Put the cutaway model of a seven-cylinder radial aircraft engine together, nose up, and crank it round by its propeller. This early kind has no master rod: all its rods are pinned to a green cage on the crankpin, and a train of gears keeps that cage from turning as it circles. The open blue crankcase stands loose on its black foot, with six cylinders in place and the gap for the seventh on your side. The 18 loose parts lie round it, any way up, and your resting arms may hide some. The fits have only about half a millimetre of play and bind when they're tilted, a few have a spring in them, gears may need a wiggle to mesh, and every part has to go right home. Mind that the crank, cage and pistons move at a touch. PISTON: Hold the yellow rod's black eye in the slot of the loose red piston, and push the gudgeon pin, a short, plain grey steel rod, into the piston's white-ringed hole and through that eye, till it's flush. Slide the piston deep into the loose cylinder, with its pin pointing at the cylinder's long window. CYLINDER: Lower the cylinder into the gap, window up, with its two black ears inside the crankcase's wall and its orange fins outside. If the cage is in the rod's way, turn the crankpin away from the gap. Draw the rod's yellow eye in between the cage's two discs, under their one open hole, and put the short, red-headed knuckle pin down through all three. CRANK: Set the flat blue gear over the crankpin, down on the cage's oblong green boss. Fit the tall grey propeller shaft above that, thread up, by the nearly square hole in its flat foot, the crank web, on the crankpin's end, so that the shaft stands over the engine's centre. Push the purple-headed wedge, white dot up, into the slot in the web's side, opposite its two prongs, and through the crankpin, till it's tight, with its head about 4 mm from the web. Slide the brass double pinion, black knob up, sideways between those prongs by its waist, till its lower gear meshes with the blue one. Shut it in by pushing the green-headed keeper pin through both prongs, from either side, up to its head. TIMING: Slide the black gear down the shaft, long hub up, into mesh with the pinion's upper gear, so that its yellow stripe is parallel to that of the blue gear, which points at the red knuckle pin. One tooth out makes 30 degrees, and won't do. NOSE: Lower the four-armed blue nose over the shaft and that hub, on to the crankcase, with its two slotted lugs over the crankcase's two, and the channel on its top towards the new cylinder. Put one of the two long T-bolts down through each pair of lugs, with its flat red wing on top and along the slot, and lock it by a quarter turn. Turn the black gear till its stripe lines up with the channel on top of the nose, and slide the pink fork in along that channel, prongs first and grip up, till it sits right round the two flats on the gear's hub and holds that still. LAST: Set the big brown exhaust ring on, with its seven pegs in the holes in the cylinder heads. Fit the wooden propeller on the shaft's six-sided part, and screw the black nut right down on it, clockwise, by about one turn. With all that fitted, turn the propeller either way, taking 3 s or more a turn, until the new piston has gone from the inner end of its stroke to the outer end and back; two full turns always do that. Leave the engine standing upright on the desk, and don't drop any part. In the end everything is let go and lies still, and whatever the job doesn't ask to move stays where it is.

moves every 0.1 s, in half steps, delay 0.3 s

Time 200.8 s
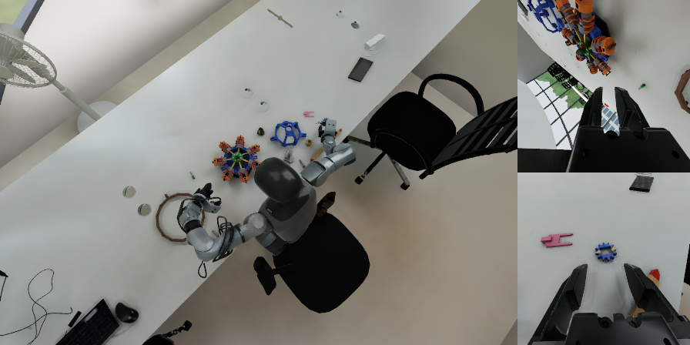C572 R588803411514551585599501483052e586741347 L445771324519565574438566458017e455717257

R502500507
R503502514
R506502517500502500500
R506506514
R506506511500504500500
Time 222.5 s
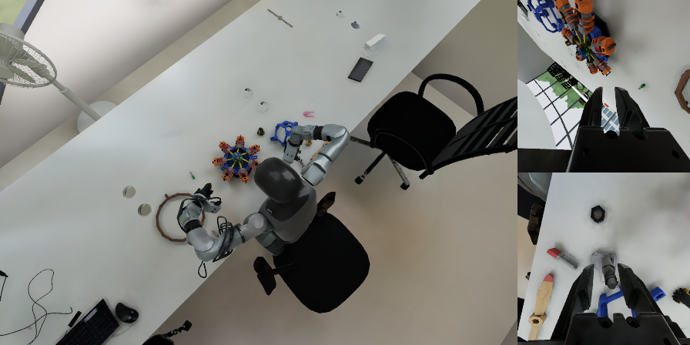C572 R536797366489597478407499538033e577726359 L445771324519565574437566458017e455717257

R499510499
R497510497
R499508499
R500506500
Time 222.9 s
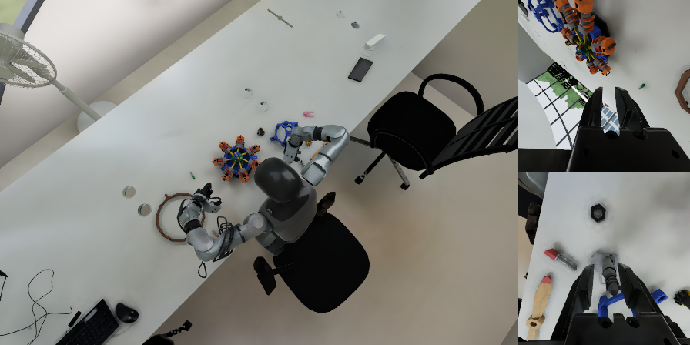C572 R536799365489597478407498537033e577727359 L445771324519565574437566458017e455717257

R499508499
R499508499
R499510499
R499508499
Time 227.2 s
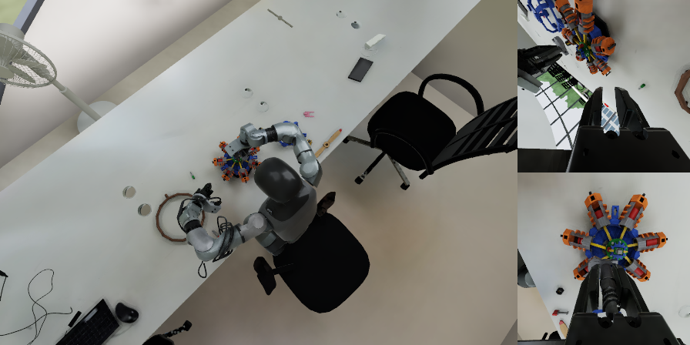C572 R477775360479596484449503586017e528731365 L445771324519565574437566458017e455717257

R489484503504498504490
R489484503504498504490
R489484500504496504490
R492488500
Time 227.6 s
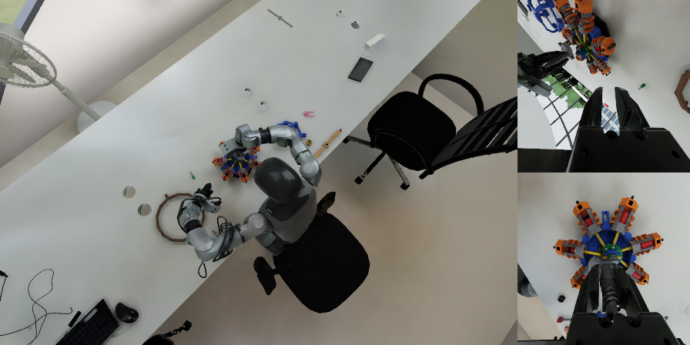C572 R475776361479597486455503589017e524731363 L445771324519565574437566458017e455717257

R494494500
R497496500
hold
hold
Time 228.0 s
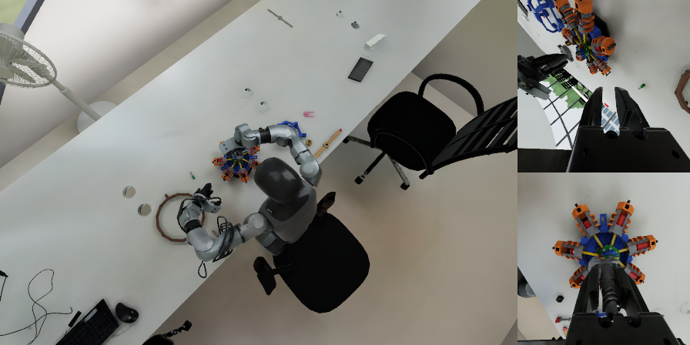C572 R474775361477597487453501588017e524730363 L445771324519565574437566458017e455717257

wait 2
R500504500
R499508499
R497510500500502500490
R499512501
R499512501
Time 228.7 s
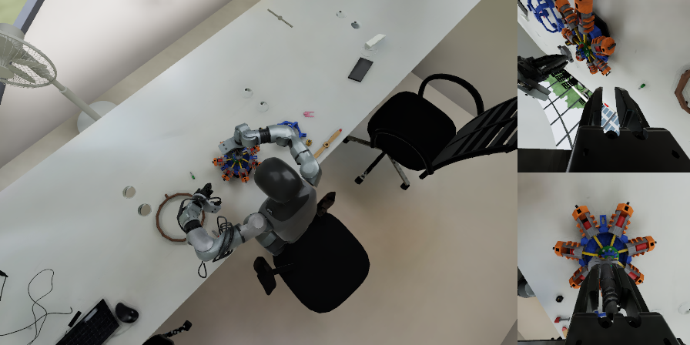C572 R473774361477597487453500588017e524730363 L445771324519565574437566458017e455717257

R500512500
R500512500500502500490
R500512500
R499512499
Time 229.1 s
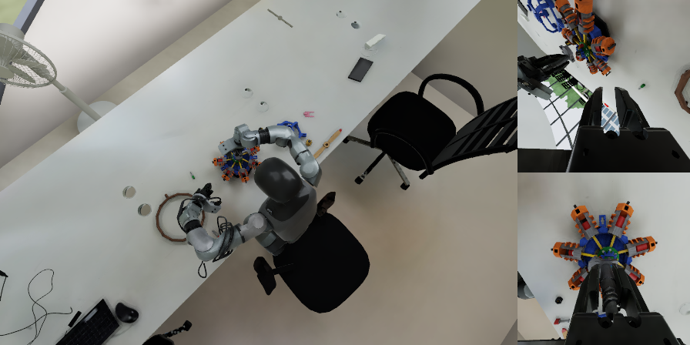C572 R473776361477597488453500588017e523731362 L445771324519565574437566458017e455717257

R499512499
R500512500500502500490
R500512500
R500508500
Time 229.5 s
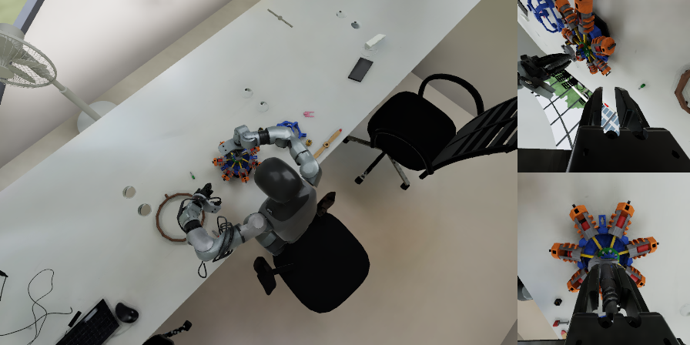C572 R473777361477597488454500589017e523732362 L445771324519565574437566458017e455717257

R499506499
R500504500
hold
hold
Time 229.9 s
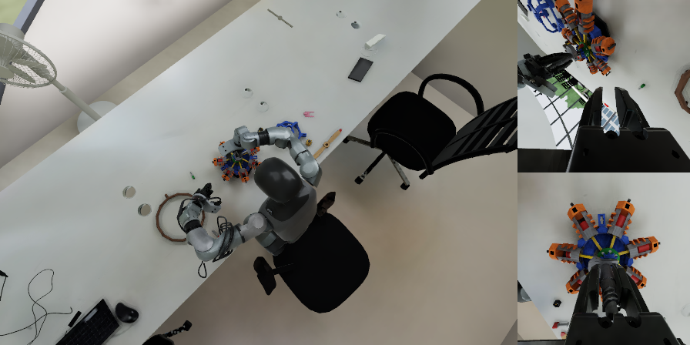C572 R472778361477597489454499589017e523732362 L445771324519565574437566458017e455717257

hold
hold
hold
hold
hold
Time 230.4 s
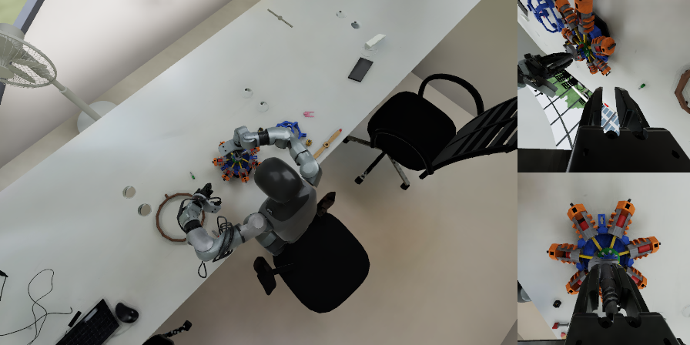C572 R472779361477597489454500589017e523733362 L445771324519565574437566458017e455717257

R500504500
R500506500
R500508500
R499508499
R500508497
R499508499
R499508499
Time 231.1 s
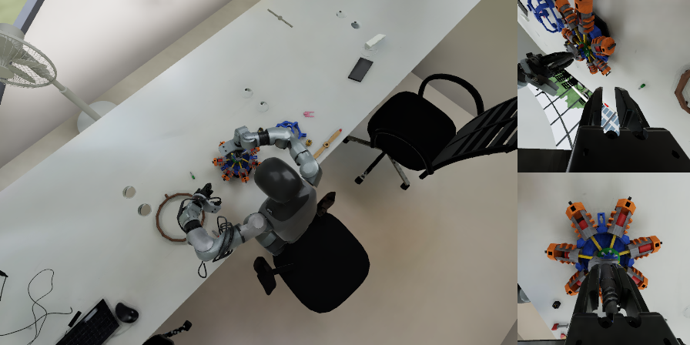C572 R473780362477597489454500589017e523733362 L445771324519565574437566458017e455717257

R500508500
R500508500
R500508500
R499508499
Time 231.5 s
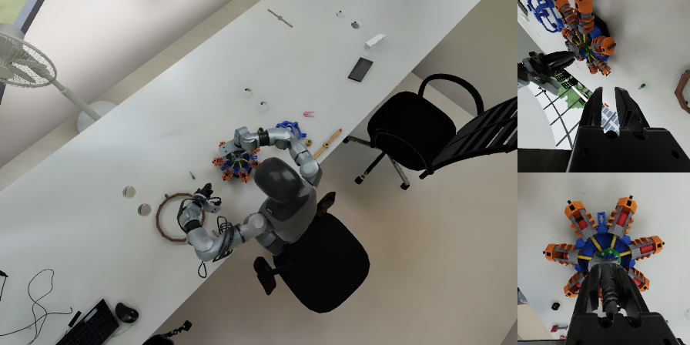C572 R473781362477597488454500589017e523734362 L445771324519565574437566458017e455717257

R499508499
R500506500
R500504500
hold
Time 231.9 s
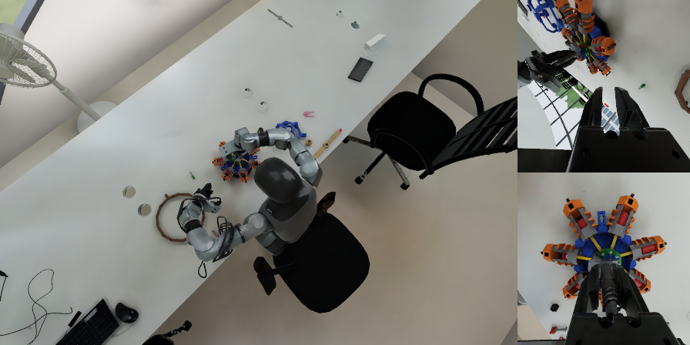C572 R472782362477597488455500589017e523735362 L445771324519565574437566458017e455717257

R501504499
R501504499
R501504499
R501504499
R501504499
R501504499501488499490
R500504497501478499490
R500504497501468499490
R503502497501464499490
R501502496501462499490
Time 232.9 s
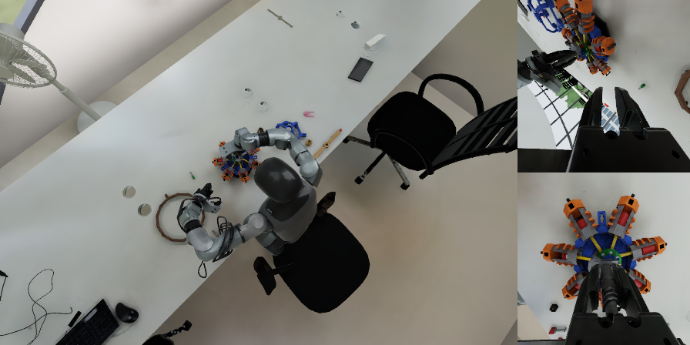C572 R473782361477597487450500587017e524735362 L445771324519565574437566458017e455717257

R503502497501464499490
R501502499500478497490
R501502499501488499490
hold
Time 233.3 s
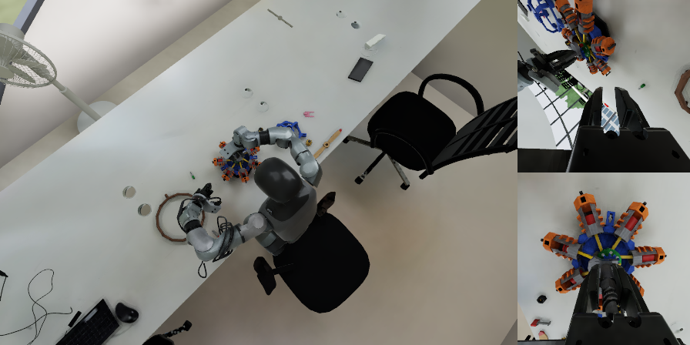C572 R473782361480597483433499575017e525734363 L445771324519565574437566458017e455717257

hold
hold
R501500499500500500514
R503498500500500500506
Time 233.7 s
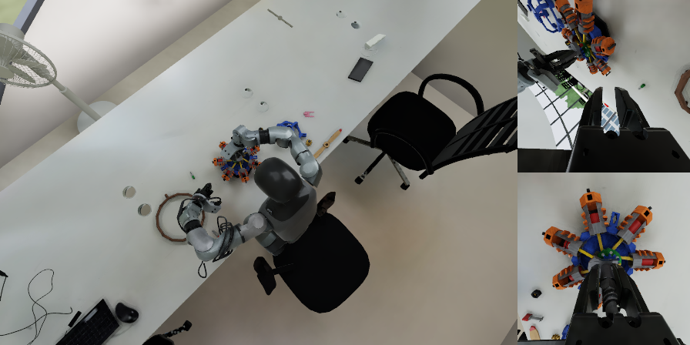C572 R473782361481597482430500571017e525733363 L445771324519565574437566458017e455717257

R501496499499500499508
R504498498
hold
hold
hold
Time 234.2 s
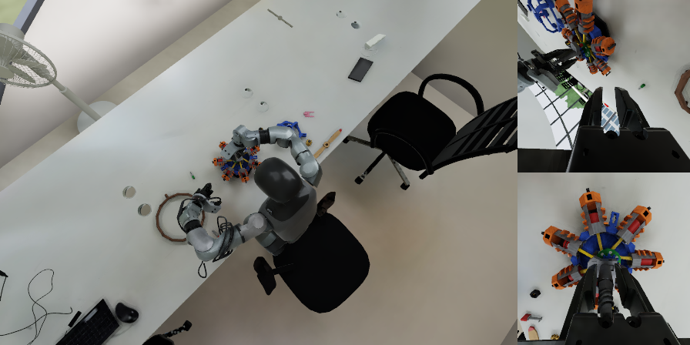C572 R473782361481597483430499571025e525733363 L445771324519565574437566458017e455717257

hold
R501486501
R503474506
R504462507
R506460506
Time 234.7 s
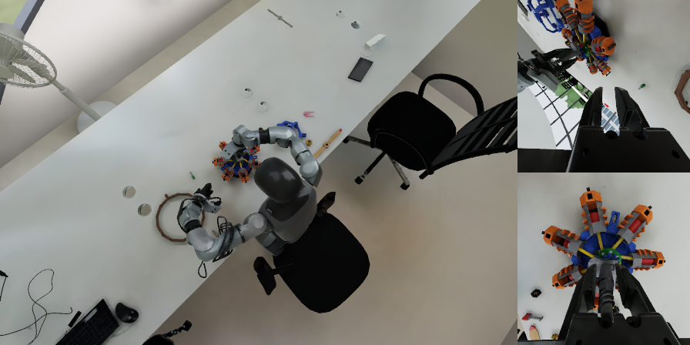C572 R473782361482597483430499571025e525732363 L445771324519565574437566458017e455717257

R504472501
R501486499e504484504
R500494497
hold
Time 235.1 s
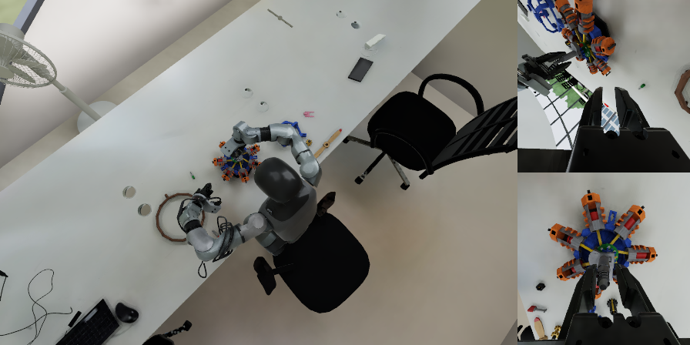C572 R474776363482597483430499571025e526730364 L445771324519565574437566458017e455717257

hold
hold
hold
R514492514499506507500 L495508479490496496500
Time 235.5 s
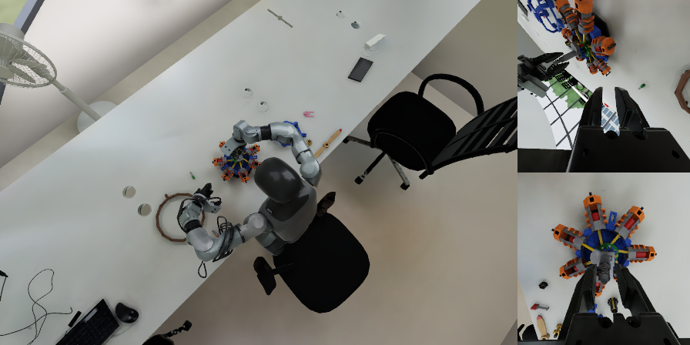C572 R474775363482597482430500571025e527728365 L445771324519565574437566458017e455717257

R530484529495512511500 L491518458480490492500
R546478539490518516500 L483526437470486491500
R548474537486518517500 L483530428469484489500
R559466548484522523500 L481536413463480487500
R569460558482524527500 L479542400456476485500
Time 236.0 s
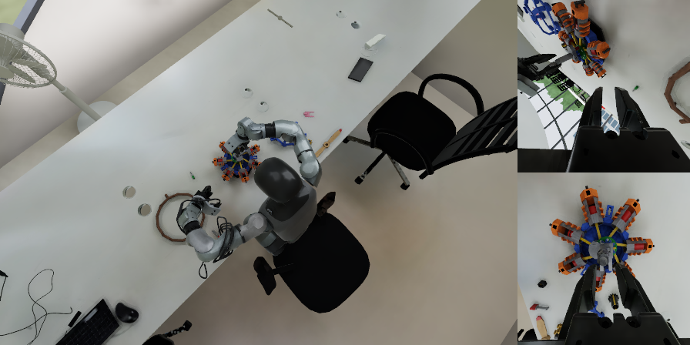C572 R479773368476596482435498576025e534728367 L444774318518571568440563450017e456718256

R578452569482528533500 L481538410460478487500
R578446572482528536500 L486530425467482488500
R567448563482526533500 L487524441474486489508
R557454557485522530500 L490524444476486491508
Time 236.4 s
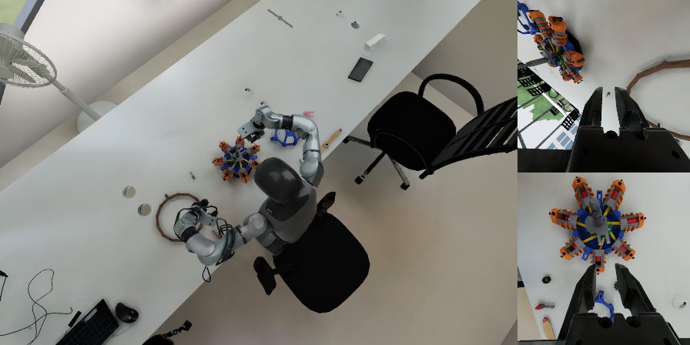C572 R493768379461590479450498586025e550727369 L440780303515584551451552429017e457718254

R548462548486520526500 L485532423464482488505
R549468547488520522500 L479542397454476484500
R529478530492512514500 L475550379444472483500
R514488514496506507500 L474548376446470484500
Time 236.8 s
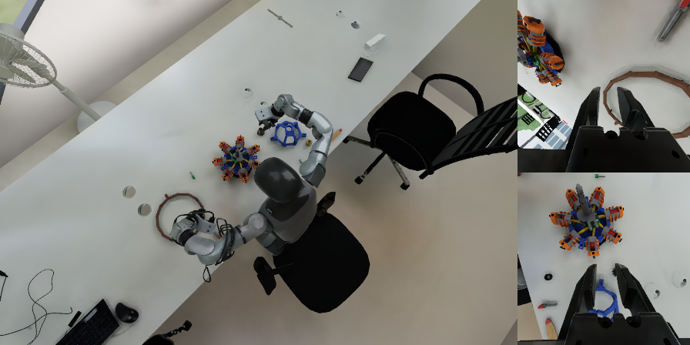C572 R504761390444580479463498593025e562726367 L437784293516591539460542418024e456719256

R504496504 L476540392454474487500e478538540
L477532406460476490500e481548540
R504500501 L477522423467482494500
L474516431470484496500
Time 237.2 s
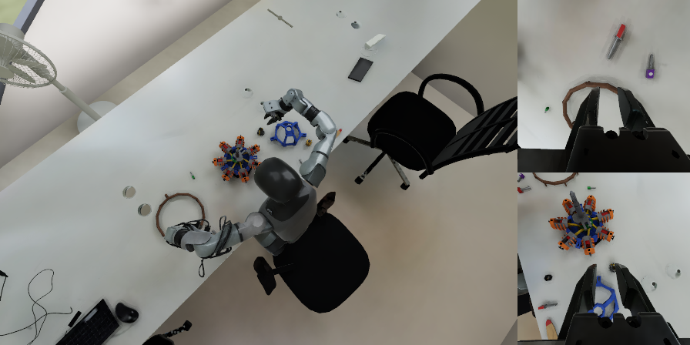C572 R508759393439576480467499594025e565725366 L434794273523597511476517404025e452722262

Re503488497 L482506450479488499500
Re501488499 L486496462486492503500
R503504500 L490488476494494506500
R501506499 L495494482494498503500
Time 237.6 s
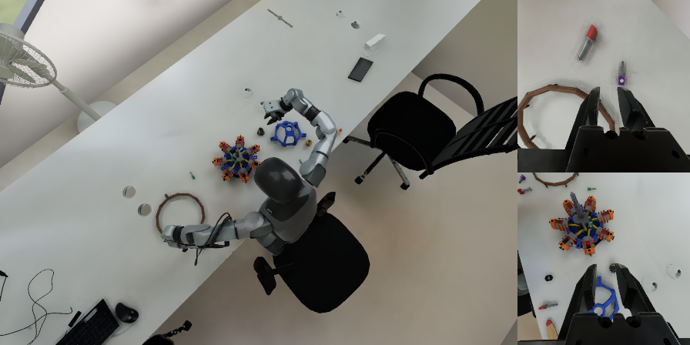C572 R508758393438576479467499594025e565725366 L432799264528596498484503401025e450731269

L497498486
L497496489
L497496489
L500498489
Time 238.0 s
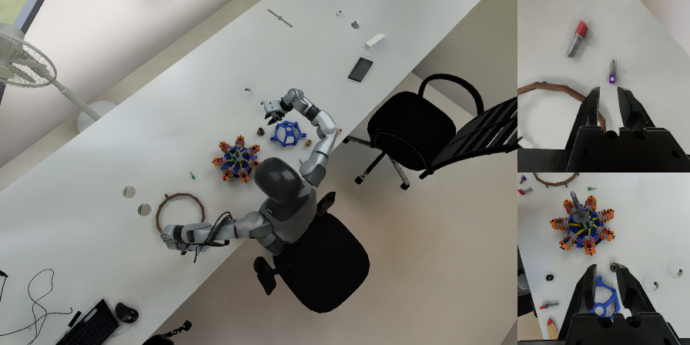C572 R508759393438576479468500595025e565724366 L431798262527596497486501401025e450732270

L500500494
hold
hold
hold
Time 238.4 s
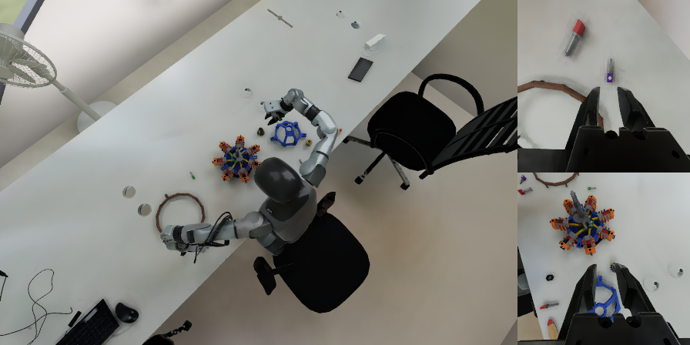C572 R508759393438576479468500595025e565724366 L431797261526596496486499401025e450732270

hold
L501504499
L503508497
L504512498500502500500
L503514500
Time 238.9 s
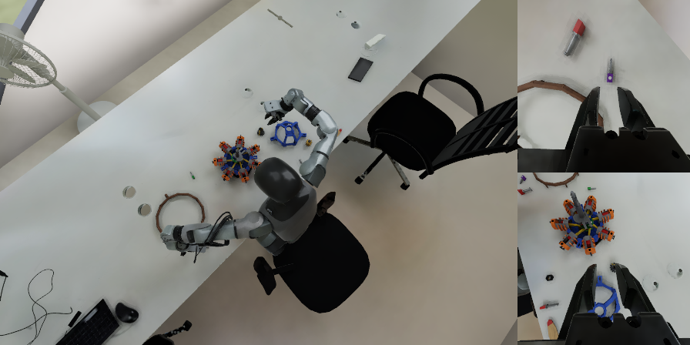C572 R508759393438576479468500595025e565724366 L431798261526596496486500401025e450733270

L504514504503504500500
L504514501
L504514504
L504514501503502500500
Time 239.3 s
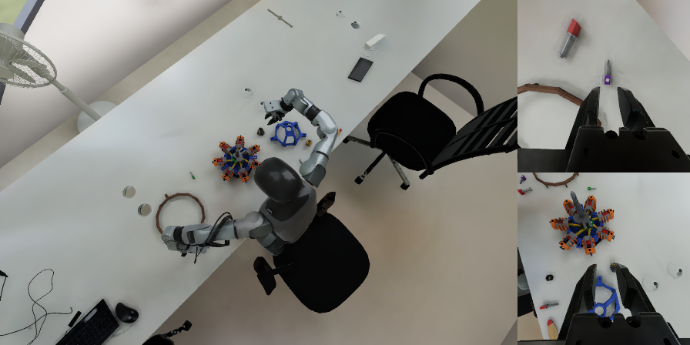C572 R508759393438576479468500595025e565724366 L431800259526596494485497401025e450733270

L504510501
L504512504
L504512501
L504514501
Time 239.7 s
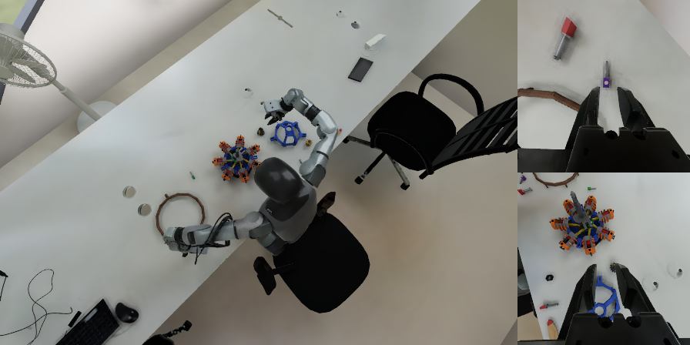C572 R508759393438576479468500595025e565724366 L432802259526596494483498402025e450734269

L503512506
L502514507
L503514506
L502514504
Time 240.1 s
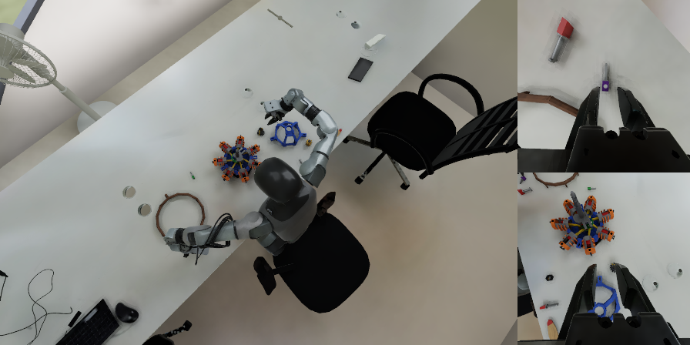C572 R508759393438576479468500595025e565724366 L433804259526596494483498402025e450735269

L500508506
L499510504
L500512506
L499512501
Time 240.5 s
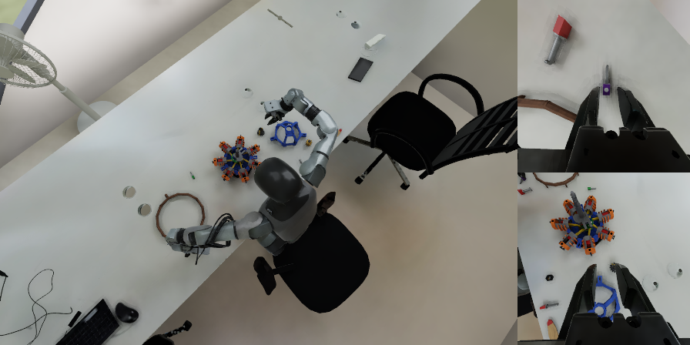C572 R508759393438576479468500595025e565724366 L433806259526596493482498402025e450736269

L497508503
L500500500
L500500500500500500500
L501498501
